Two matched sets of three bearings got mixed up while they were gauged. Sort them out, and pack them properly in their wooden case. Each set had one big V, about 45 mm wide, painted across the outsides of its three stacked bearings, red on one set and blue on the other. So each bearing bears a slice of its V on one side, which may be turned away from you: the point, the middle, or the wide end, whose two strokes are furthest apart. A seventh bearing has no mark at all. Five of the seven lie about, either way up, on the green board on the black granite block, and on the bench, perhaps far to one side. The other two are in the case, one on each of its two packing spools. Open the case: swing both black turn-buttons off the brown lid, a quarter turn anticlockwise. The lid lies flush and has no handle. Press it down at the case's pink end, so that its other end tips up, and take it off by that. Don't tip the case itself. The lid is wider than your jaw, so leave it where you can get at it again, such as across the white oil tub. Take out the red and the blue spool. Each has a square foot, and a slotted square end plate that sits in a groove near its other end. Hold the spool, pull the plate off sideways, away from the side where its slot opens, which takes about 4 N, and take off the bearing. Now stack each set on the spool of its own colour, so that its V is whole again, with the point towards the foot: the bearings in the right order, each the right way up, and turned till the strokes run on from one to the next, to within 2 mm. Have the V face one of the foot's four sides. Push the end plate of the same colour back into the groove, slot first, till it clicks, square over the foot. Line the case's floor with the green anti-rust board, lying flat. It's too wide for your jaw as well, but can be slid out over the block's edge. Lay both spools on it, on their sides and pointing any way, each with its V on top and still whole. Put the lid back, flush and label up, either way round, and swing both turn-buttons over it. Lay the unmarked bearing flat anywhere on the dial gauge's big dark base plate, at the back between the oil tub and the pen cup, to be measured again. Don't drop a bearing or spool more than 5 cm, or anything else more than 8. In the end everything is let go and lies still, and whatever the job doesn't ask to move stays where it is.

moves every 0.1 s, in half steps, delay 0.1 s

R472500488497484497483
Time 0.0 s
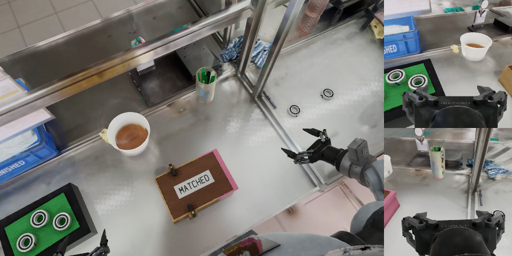C566 R581710336449561561576500565102e636666202 L426709264488560579599497516102e486658130

R447500478495466496483
R419500466494450493462
R406502460494442493471e600466614
R398502459499438491460e596462638
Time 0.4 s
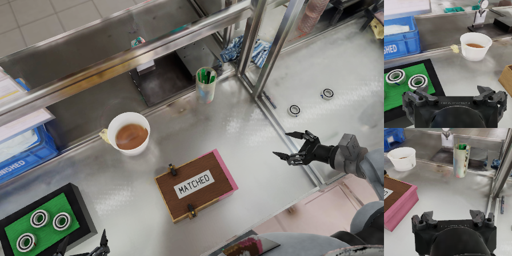C566 R568710330437564543557501582072e646663214 L426709264488560579599497516102e486658130

R397504457500436489468
R396502454502438486460
R400502458504440480469
R403502457506440476472e522434737
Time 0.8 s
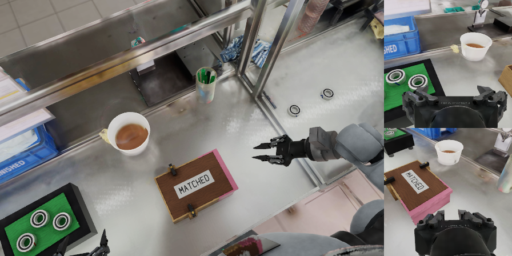C566 R547710321430570513516498599023e661657246 L426709264488560579599497516102e486658130

R406500460505440474484e480454739
R419504466503444471495
R410498466503442471500e406436738
R423500472503444471500e391384743
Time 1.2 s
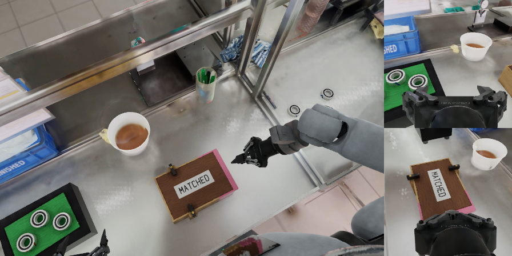C566 R529710312438578491481497598000e658650285 L426709264488560579599497516102e486658130

R439506479505444467500e377366730
R467510495507458468500e398378681
R494514510508470471500e423392630
R510512522509482478500e451416581
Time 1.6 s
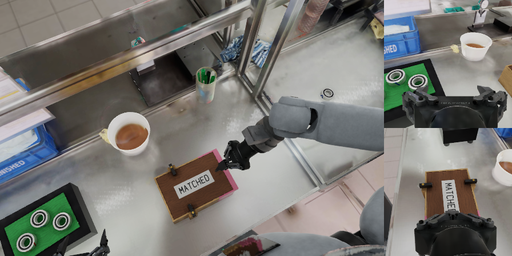C566 R518710306448582477460500592000e647643308 L426709264488560579599497516102e486658130

R512506523507494488500e479454535
R503502508
R500500500
hold
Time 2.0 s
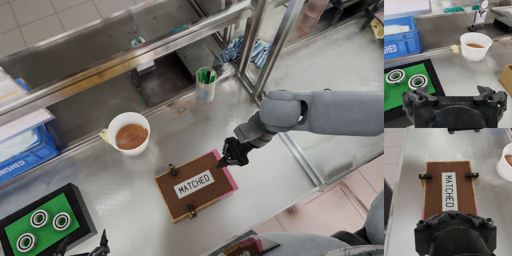C566 R520711309455587478456500590000e641633318 L426709264488560579599497516102e485657129

hold
R460506498 L515502506504518506492
R421514497 L529504512506536511492
R395520497 L541512511511550515482
R382524498 L547514513516558520486
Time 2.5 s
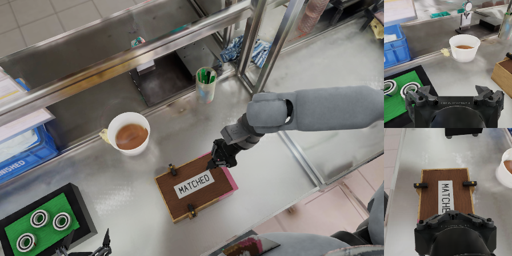C566 R509712308454586477457501590000e631630326 L431708267500555583600504498093e480655129

R375526497 L547520511521556522479
R375526497 L546516515525552523486
R407538500e388496529 L548516516528548527479
R441548501 L547512518533548531485
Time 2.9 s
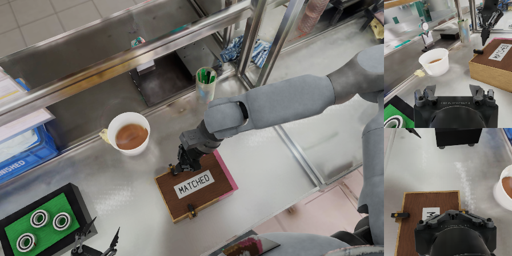C566 R484717306455586477456500590000e605627338 L442710270526543587588526461069e469656130

R492542503 L549514518534544532479
R521528496 L548514520536540533485
R537516509e517464501 L550512521537536535478
R541506517e519448501 L547510522538534540485
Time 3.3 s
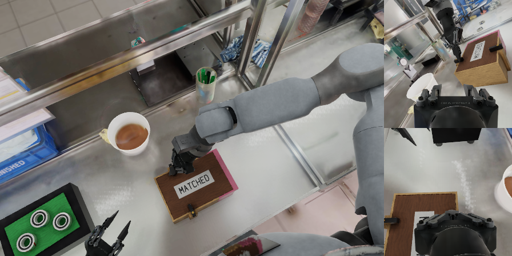C566 R482724306455586477456500590000e599627339 L453712274546529584561558446045e462662135

R533502540 L552508522539532540485
R520502545 L555506519539532542492e282356534
R505502535 L576514510544540551495e339408543
R500502520e486468503 L591510510550546556500e410474544
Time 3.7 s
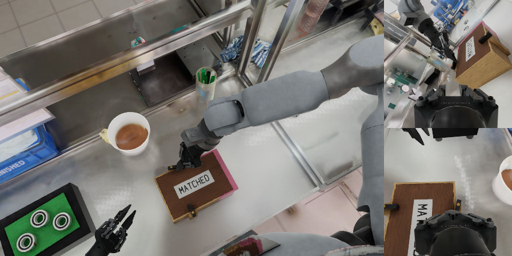C566 R487725312455586477455501590000e602620339 L459713280552525582533583454028e445656139

R513500475e493468501 L590506512550544556500e460518539
R527500446 L575504518547538552500e480530533
R541500413 L551500517536526539500
R545500404 L532500516524516525500
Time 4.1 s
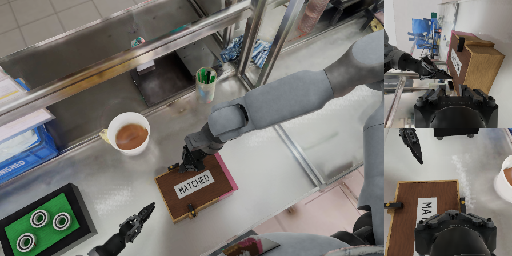C566 R490725307455587479457499590000e602617339 L474715282565522573488597481027e435655146

R547500398e514498497 L518500508512508512500e459480524
R545500398e507494499 L507496503e447462523
R531498415 L502502496
R514498430 L503502497
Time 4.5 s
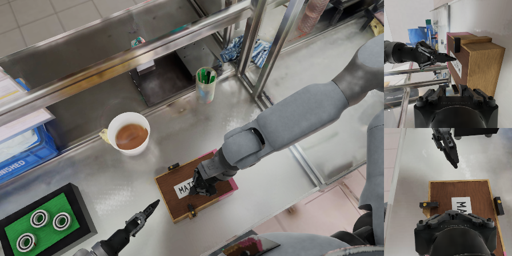C566 R499725289455587479457499590000e604617339 L477715284566522572479597490027e428652150

R488500451e455494509 Le466472518
R468498463e434484513 Le458464523
R470498468 L503504497
R479500463 L503502497
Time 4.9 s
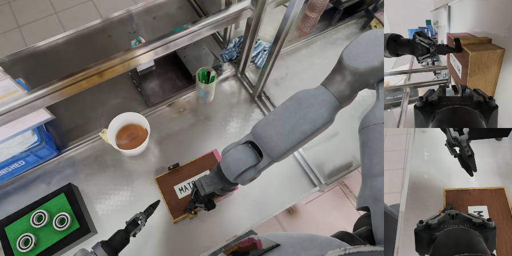C566 R496725280455587478456500590000e597617340 L477715284567522571479597490027e423648153

R491500470e464494504 Le487488510
R499500482e478486501 Le487488510
R506476507
R510452513
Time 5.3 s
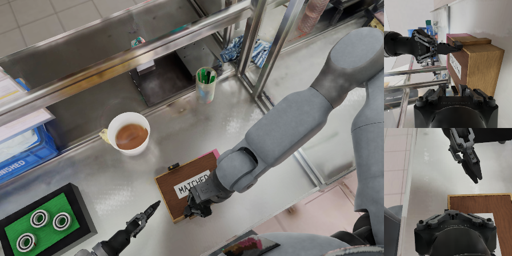C566 R494724276455587478456500590000e593615340 L477716284567522571479597489027e421646154

R530452547e554424486
R555466575e582416476 Le484486513
R568476596 Le480484516
R570476592
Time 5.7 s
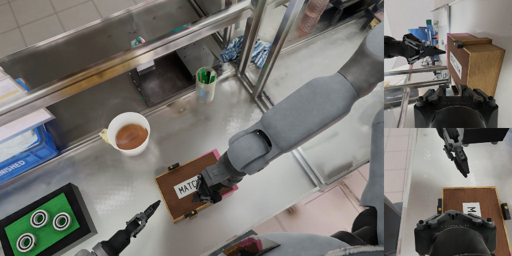C566 R502716286455586477455501589000e604603337 L477715284567522571480597490027e420645155

R566478591
R561480593
R549484575
R537486561 Le490492509
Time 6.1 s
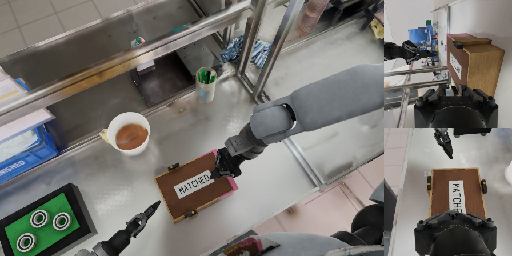C566 R516712302456587477455501589000e622596329 L477715284567522571479597490027e419644156

R519492532 Le490492509
R505498515
hold
hold
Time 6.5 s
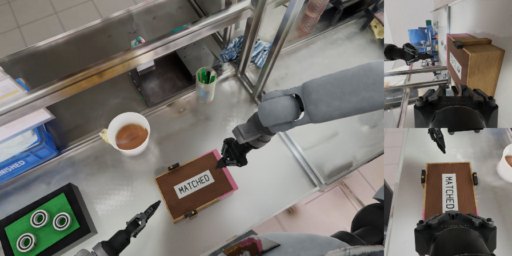C566 R519711308455587478456500590000e627595326 L477715284567522571479597490027e418643156

hold
R506524502
R510546506
R517566507
R515572506
R512554503
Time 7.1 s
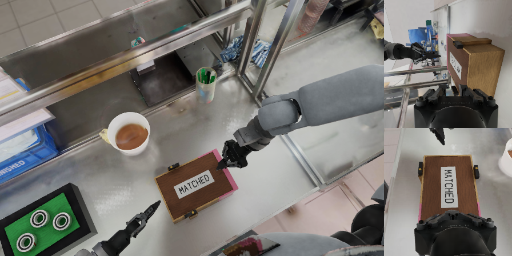C566 R521720309455586478456499590000e626599328 L477715284567522571479597490027e418643156

R507534499e500528506
R500522500e500524504 L511506511
R500522500 L520512524e507534509
R499514502 L526514526e509540510
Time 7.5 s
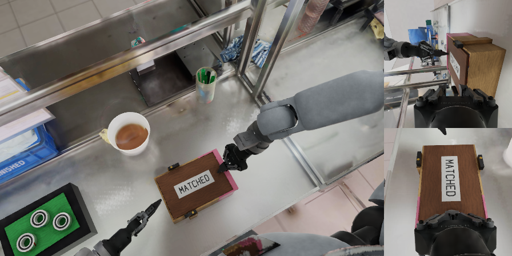C566 R522727309455587478456500590000e625603329 L479716285567522571480597490027e419646157

R499506502 L524512525
L524510525
L524508525
L513506514500500500474
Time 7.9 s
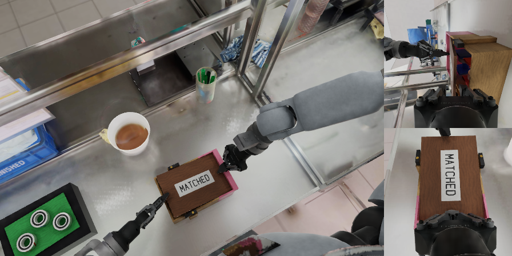C566 R522728309455587478456500590000e624604330 L483718291567522571480597490027e421653159

L505504504500500500474
R502472501500500500514 L500504500499500502484e491492507
R504444502500500500507 L501502498499502502495e488490508
R520418510499500502540 L501480498500502500495
